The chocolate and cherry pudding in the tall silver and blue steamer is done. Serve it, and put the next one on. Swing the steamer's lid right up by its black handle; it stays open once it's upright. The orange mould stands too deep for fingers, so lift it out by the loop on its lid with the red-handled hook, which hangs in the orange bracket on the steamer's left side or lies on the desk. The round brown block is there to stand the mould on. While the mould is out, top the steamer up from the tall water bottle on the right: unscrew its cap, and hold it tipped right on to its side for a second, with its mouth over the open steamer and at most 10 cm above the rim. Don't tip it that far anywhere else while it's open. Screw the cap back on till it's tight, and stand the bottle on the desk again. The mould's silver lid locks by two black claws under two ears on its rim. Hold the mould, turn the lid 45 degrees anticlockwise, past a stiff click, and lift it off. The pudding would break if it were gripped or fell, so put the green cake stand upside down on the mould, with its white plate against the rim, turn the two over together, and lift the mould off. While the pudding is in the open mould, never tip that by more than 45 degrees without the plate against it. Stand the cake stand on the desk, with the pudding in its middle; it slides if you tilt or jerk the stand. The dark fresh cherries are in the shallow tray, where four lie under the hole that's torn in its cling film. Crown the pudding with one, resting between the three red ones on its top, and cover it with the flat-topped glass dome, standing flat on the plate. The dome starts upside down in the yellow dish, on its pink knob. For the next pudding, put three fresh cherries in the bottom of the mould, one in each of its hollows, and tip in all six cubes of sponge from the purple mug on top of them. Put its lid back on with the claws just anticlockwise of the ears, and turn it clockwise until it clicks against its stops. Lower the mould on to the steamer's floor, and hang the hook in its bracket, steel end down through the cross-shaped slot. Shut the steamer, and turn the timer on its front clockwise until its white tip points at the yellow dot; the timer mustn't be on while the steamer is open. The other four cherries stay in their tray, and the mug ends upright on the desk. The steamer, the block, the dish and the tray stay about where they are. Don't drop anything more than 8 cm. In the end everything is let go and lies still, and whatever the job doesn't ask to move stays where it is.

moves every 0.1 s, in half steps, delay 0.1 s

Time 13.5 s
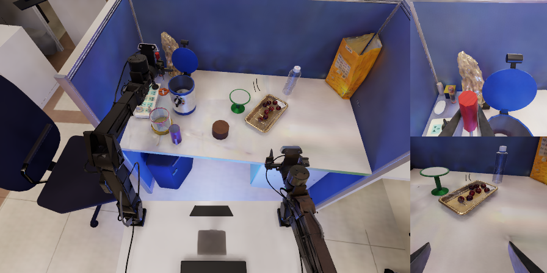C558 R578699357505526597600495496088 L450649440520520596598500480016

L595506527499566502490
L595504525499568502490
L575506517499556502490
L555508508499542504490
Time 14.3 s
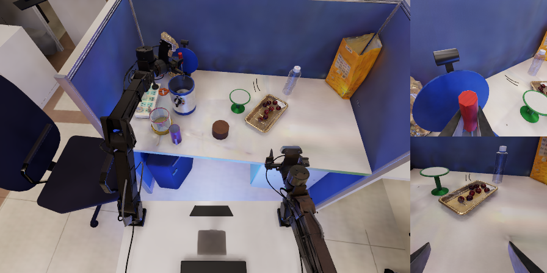C558 R578699357505526597600495496088 L472659448565523572575498433016

L501568498507502498490
L503566499507502498490
L503534499507502498490
L503508499506504500490
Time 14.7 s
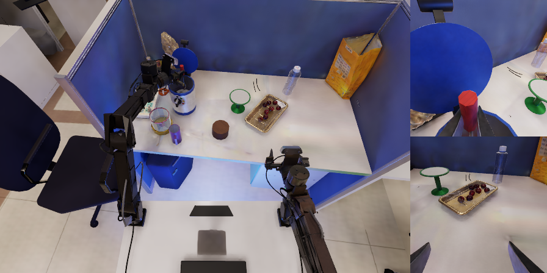C558 R578699357505526597600495496088 L472673448565523573575498434016

L501496498
hold
hold
hold
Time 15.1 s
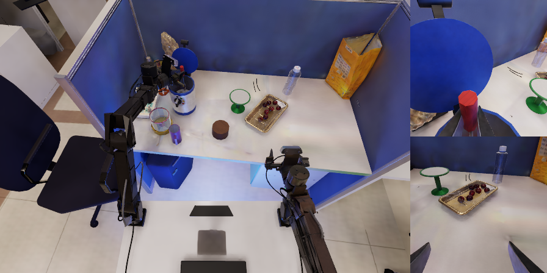C558 R578699357505526597600495496088 L471674448565521573574499433016

hold
hold
hold
hold
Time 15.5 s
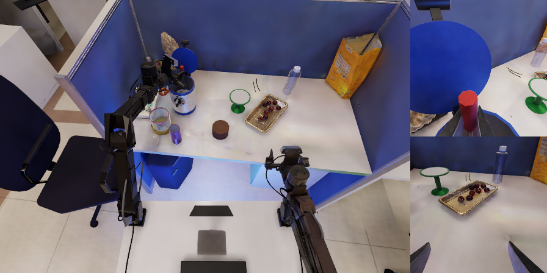C558 R578699357505526597600495496088 L472673448566521572574500432016

L500508500498502499490
L503512499
L502518501499504497490
L502518501499506497490
L496512492
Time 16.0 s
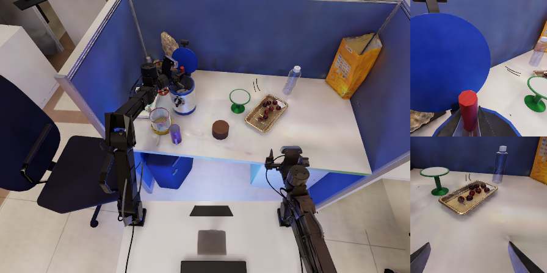C558 R578699357505526597600495496088 L472676448568521571572499431016

L491504484
L491496479
L489492479
L489492479
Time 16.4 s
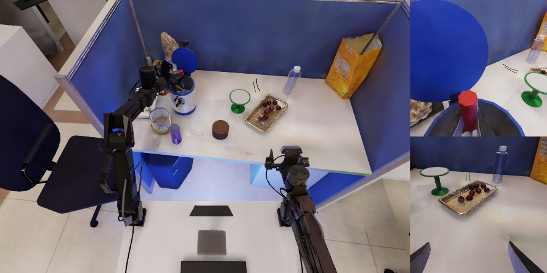C558 R578699357505526597600495496088 L470678445569521569571498430016

L489492479
L493480485
L498470493
L500464496
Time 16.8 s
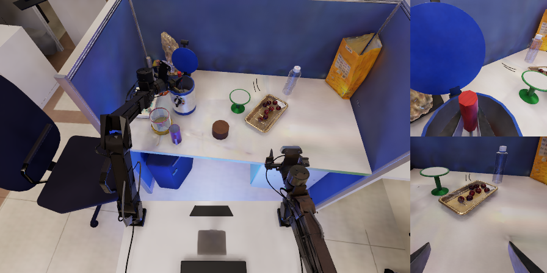C558 R578699357505526597600495496088 L469676442569521570571498430016

L501462498
L501440496
L501420496
L501396496
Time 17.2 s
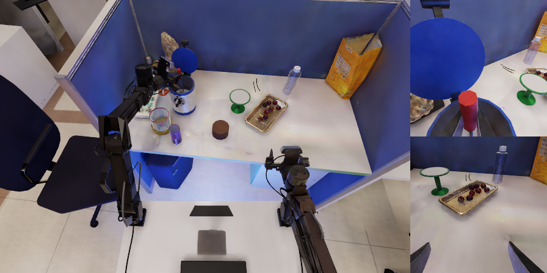C558 R578699357505526597600495496088 L468672442569524569571496430016

L502378494509500499490
L501378492510500497490
L499386491510500497490
L498388489510500495490
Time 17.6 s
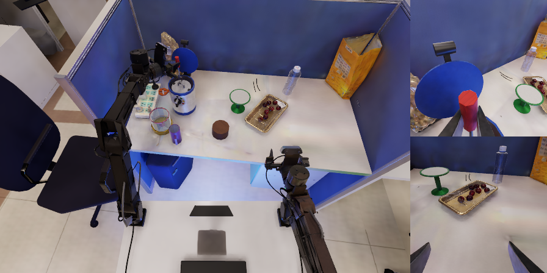C558 R578699357505526597600495496088 L468654442569523569571497430016

L496386488512500492490
L494390487512500490490
L493392485511500489490
L514426473507504494490
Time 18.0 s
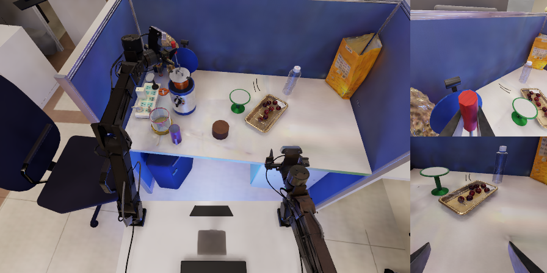C558 R578699357505526597600495496088 L467636441569516571572498431016

L536460460505508498490
L562486442503512499490
L574484432504514500490
L576482428509514499490
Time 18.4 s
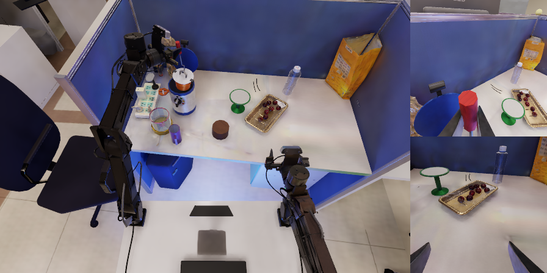C558 R578699357505526597600495496088 L475635434572518567568495427016

L573486431511512500490
L569496436510510502490
L565504441510508502490
L565506439509510499490
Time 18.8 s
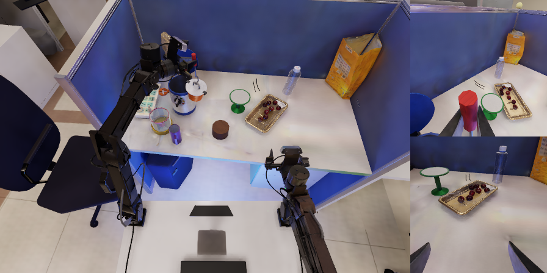C558 R578699357505526597600495496088 L490639421578521559561496421016

L568502438510510497490
L567504440510510497490
L566506443510510497490
L560516448510508497490
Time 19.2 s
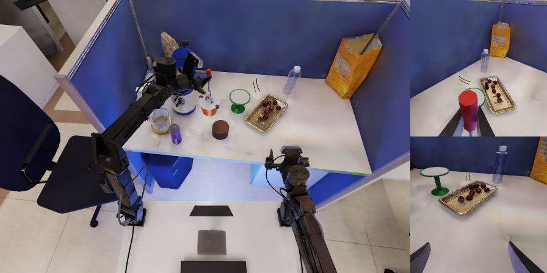C558 R578699357505526597600495496088 L504648409582523552554496416016

L557522451510508497490
L546526462510506495490
L534526472511504493490
L517512489511500493490
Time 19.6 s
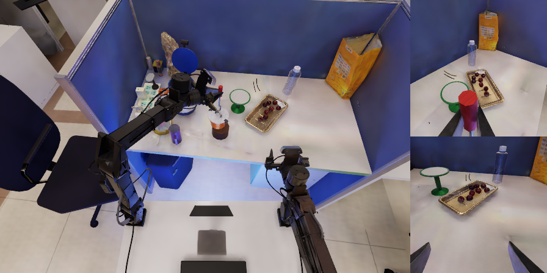C558 R578699357505526597600495496088 L514660399585526546549496413016

L506496500511498493490
L500478506512498492490
L500474504509498493490
L500472504508498495490
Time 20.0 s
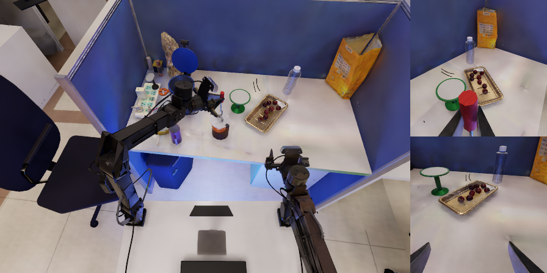C558 R578699357505526597600495496088 L515665398585525547549496413016

L501472503508500495490
L503472503508500495490
L504472501508500495490
L502476501507500494490
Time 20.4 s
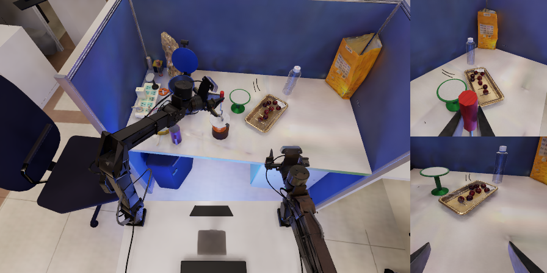C558 R578699357505526597600495496088 L515664398585524547549497413016

L502480501506500496490
L500484500
L501490498
L501494498
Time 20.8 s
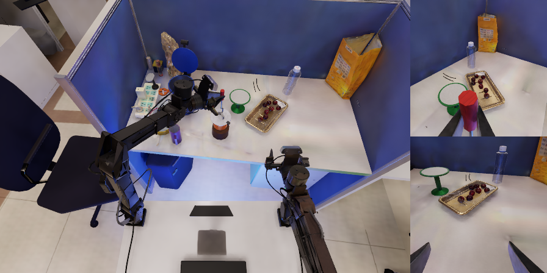C558 R578699357505526597600495496088 L516662399585521548549498413016

hold
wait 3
L503510497
L508522495
L508532496
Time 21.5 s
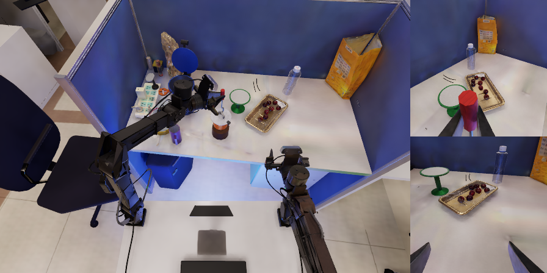C558 R578699357505526597600495496088 L516662398585520548549499413016

L503538499
L499542502
L500546504
L500534504
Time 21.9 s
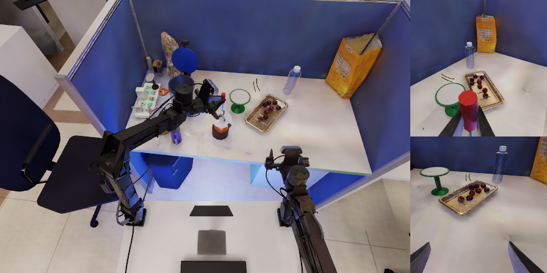C558 R578699357505526597600495496088 L517665397586518548549500413016

L499534504494498504490
L497534501492498505490
L497534501492498505490
L497534501492498505490
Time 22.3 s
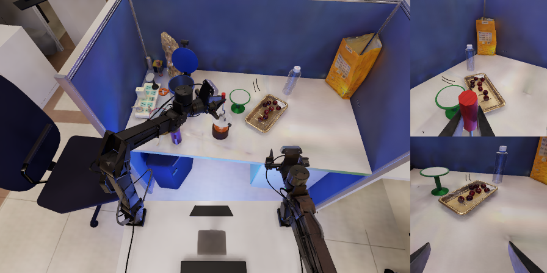C558 R578699357505526597600495496088 L517665397586517548549501413016

L497534501492498505490
L499528504493498506490
L499522502494500504490
L498516499494500504490
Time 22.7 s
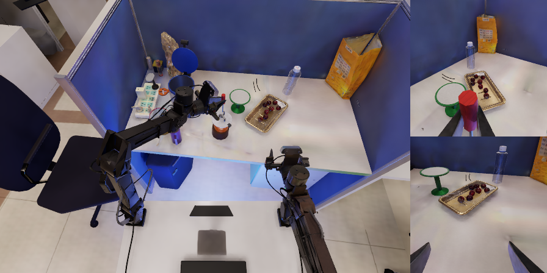C558 R578699357505526597600495496088 L517668398586518548549500413016

L498510499
L500506500
hold
hold
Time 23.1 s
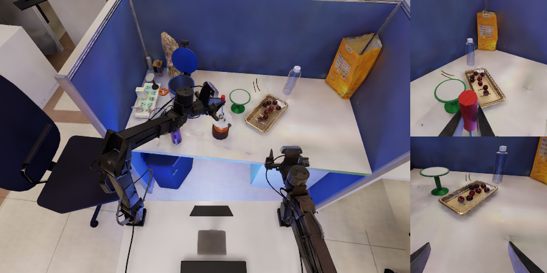C558 R578699357505526597600495496088 L517669398585521548549499413016

hold
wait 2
L505498504
L508498507
L516500514
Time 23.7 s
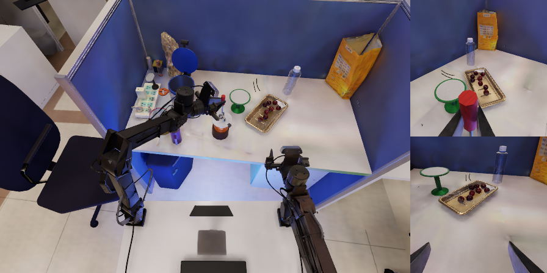C558 R578699357505526597600495496088 L517669398585521548549499413016

L525498520
L528500523
L526500522
L514500514
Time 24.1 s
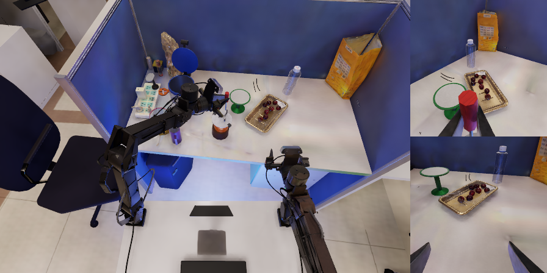C558 R578699357505526597600495496088 L521669403585521548549499413016

L505500504
hold
hold
R512500532502502501500 L503466499
R521502563504504500500 L501434498
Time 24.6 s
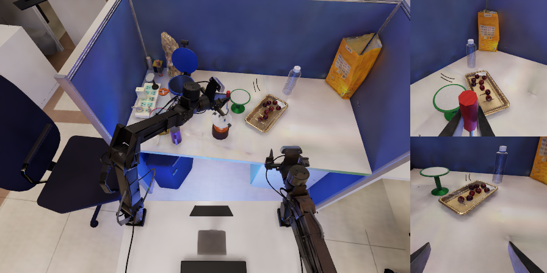C558 R578700357505527596600495496088 L523669404585521548549499413016

R532488604515504499500 L500416496
R539470632525502501500 L498412495
R544456645532504499500 L466448505500488500490
R543454644532504499500 L433482514498476499490
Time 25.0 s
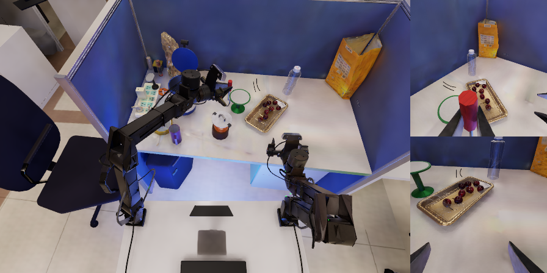C558 R586704380509526596600497491088 L522653404585520549550499414016

R545472638524504498500 L391494528498462499490
R546486634517506500500 L369488537500454500490
R545494632513506500500 L359480539503450499490
R546498630513506500500 L360482538503452497490
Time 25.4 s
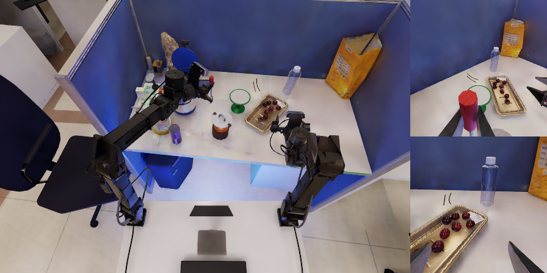C558 R595701408513515598599497487088 L498652410568522570572499431016

R546500628513506500500 L359488539501450498490
R546500628510506502500 L359488539501450498490
R548502629509508503500 L364494545501450498490
R548506629507508503500 L365502552501450498490
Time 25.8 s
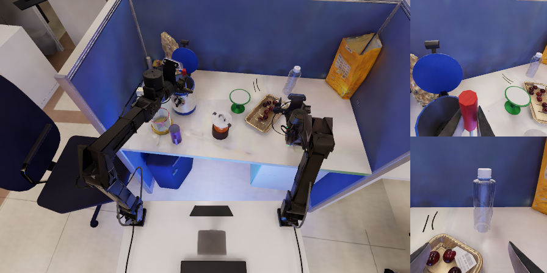C558 R603701432516507599599498485088 L474651417545521587589499454016

R540510598504508501500 L377516567501452498490
R530508569501506503500 L388524582503454499490
R517502534 L413536579502462501490
R509500510 L432538569503468499490
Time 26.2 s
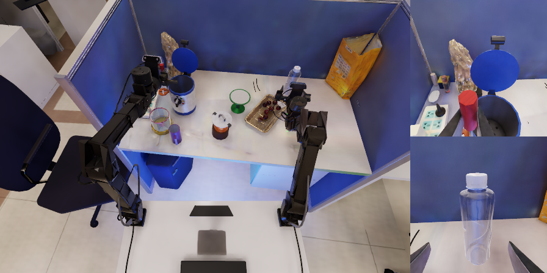C558 R609703450519504598598499481088 L451656430517522596598499483016

R506498500 L465530538503482499490
R506498500 L486520514504492500490
R506498500 L497504501505498498490
R504498500
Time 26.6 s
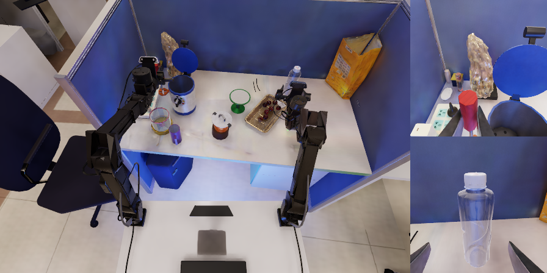C558 R609703451519505598598500481088 L445662437507522597600499493016

hold
hold
hold
hold
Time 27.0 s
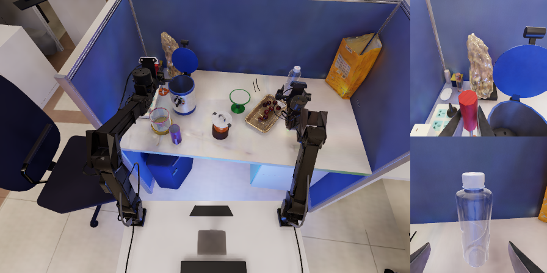C558 R610703451520505598598500480088 L445662437507521598600499493016

hold
hold
R507508526 L502502501499500502490
R517516553 L504506501499500504490
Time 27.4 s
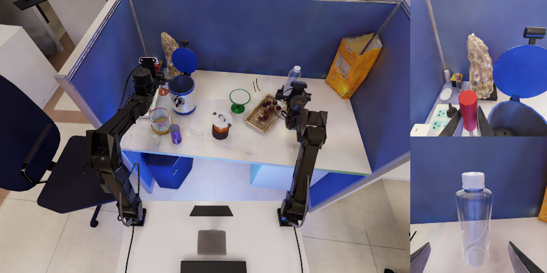C558 R610703452520504598598500480088 L445662437507521598600499493016

R518522566 L504514501
R515522568 L504522501
R508512552 L502524501
R504510536 L502524501
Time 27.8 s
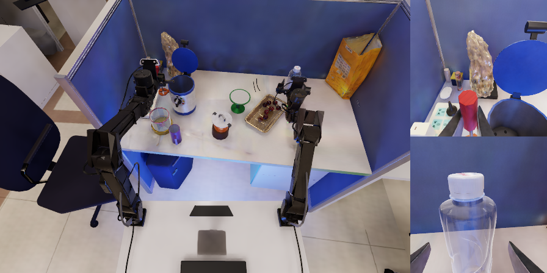C558 R613705464520504598598500480088 L445665437507522597600499493016

R502508518498498499460 L502532501
R498508506500498500460 L502542501
R497506501500498500466 L501554503
R497502501500498500485 L501556503
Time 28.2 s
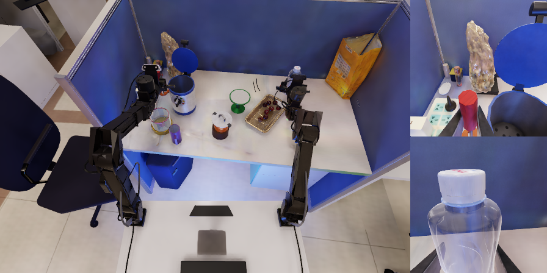C558 R614706467520504598598500480055 L445672437507522597600499493016

R497502501500498500486 L501568503
R497502501500498500486 L501576503
R498460499500500500486 L499558502
R498418499 L499532502
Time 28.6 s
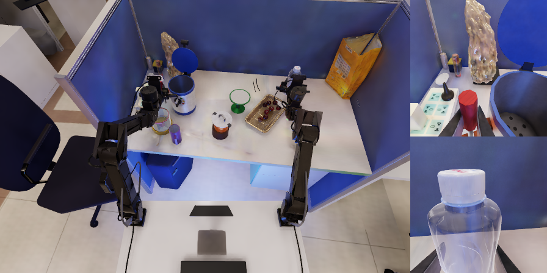C558 R614705467520505598598500480055 L445688437506523597600500494016

R498384499 L499506504504502500518
R498348499511498498490 L501502503502502501518
R497328501517498496490 L502502501501502503513
R497326501517500496490 L504502500
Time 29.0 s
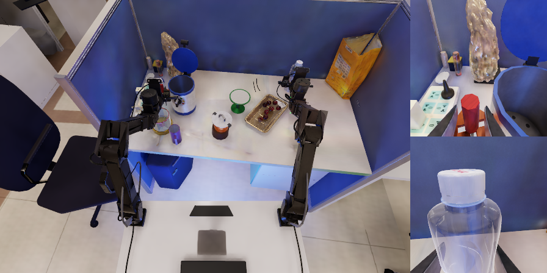C558 R614694467520512597598500480055 L444688437506521598600500494032

R498376499514500497490 L504504500
R499424497514500497490 L504506500
R499456497511500498490 L503504499
R499458497511500498490 L503502499
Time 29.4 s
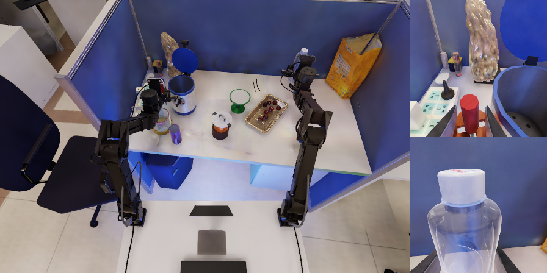C558 R614681467519510598598500480055 L445688437506521598600500494033

R498452499512500496490
R500450500514500497490
R500452500512500496490
R498458499511500498490
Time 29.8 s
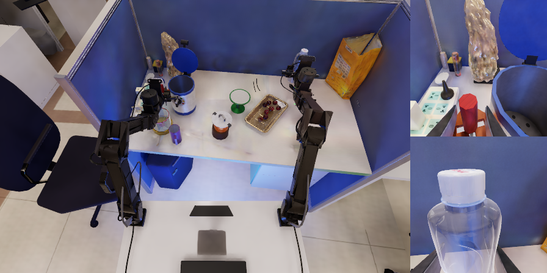C558 R614680467519509598598500480055 L445689437507521598600501493033

R499470497507500498490
R500486500
hold
R500504500
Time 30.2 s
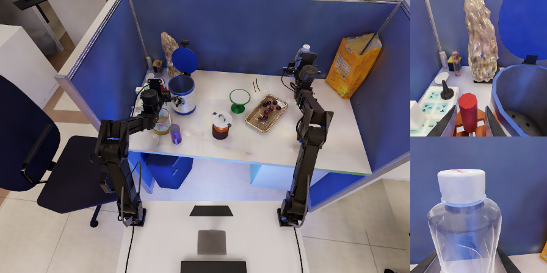C558 R614675467519504598598500481055 L445689437507521598600501493033

R500506500
R500506500
R500506500
R500504500
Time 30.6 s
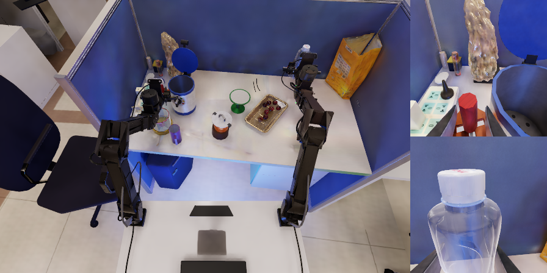C558 R614675467519505598598500481055 L445689437507521598600501493033

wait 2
R472500483502494494490 L498492461
R444496466502490488490 L495484421
R406482448505480481490 L510466433504510508500
R380466438512474474490 L525458462504520518500
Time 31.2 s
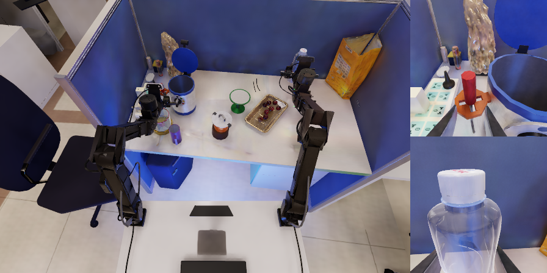C558 R608678462517507598599496483055 L445688428508523597600501491033

R371460433514470473490 L547460466501536532500
R376468431512472473490 L561458457500546540500
R381476430509474471490 L567454452500550545506
R383480429509476471490 L565452452500550545506
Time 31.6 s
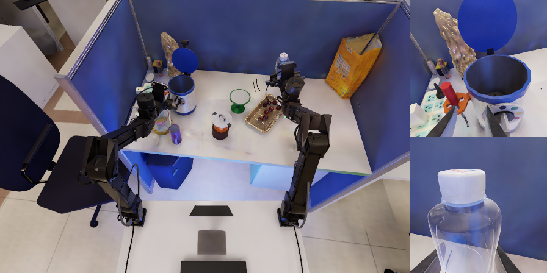C558 R584672449498500600598481502055 L454680420526525593593520469034

R382480428508474473490 L565454452500550547506
R381480430508474473490 L565456452500550547500
R381482430508474473490 L564458449498550546500
R382486428508474473490 L563460446498550546500
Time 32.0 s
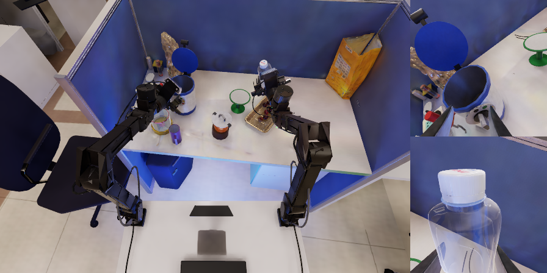C558 R561668435482498598592465516055 L467669412546535581568544442041

R382492428508474473490 L561460446498550546505
R382496428506474472490 L561462446498550546505
R383504429506476472490 L561468446498550546505
R385512430504476472490 L559472445495550547500
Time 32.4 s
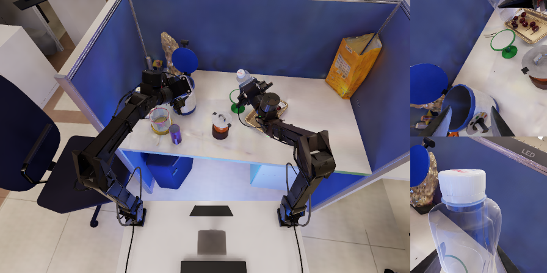C558 R538665421464498593581450530055 L480659403558550564531559426046

R387526430504478472490 L557468444495550547500
R387534430504478472490 L555470444495550547500
R413530446502482477490 L539482453496538539500
R437522462503488482490 L523494462495528530500
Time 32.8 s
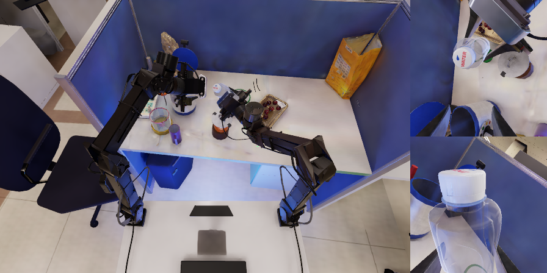C558 R512669405447503585564435542055 L494649393559568543485561423048

R474514484502496490490 L505500481496514518500
R493512495 L499506491497504509500
R502512501 L496506499
R502510501 L497504501
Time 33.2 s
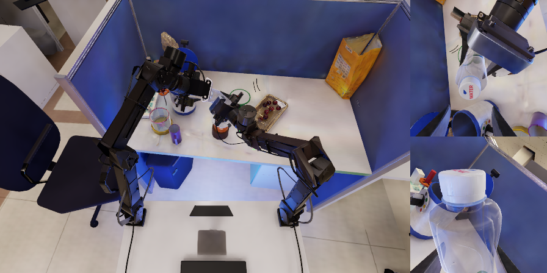C558 R509669403445503584561433542055 L495649391557573538476559423048

R502510501
R500508500
R499506502
R499504502
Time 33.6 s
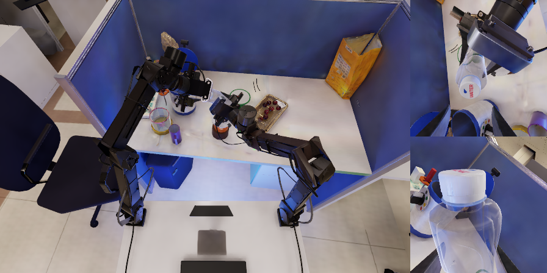C558 R509670403446504584560432542055 L495649391556573538476559423048

R499504502
R499504502
hold
hold
hold
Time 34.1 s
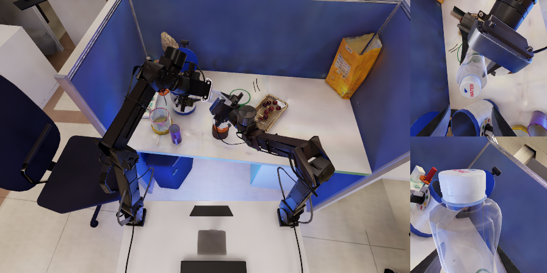C558 R509670403446504584560432543055 L494649391556574538476559423048

hold
L514512509
L528526521501498498500
L535534526
L535534526
L525522518
